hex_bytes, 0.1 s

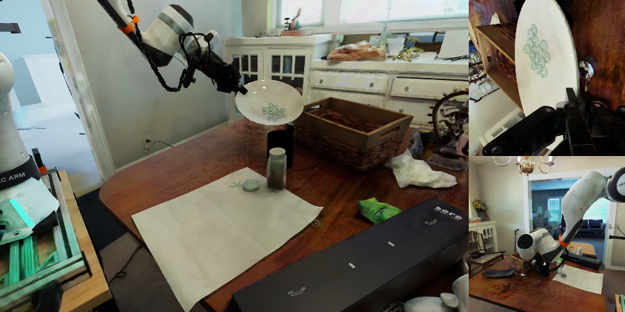R 18 188 834, 74 63 -25, -41 71 57, 8. Camera 382, -3 46 89, 100 6 0

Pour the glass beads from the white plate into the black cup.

800800800800800800FF6
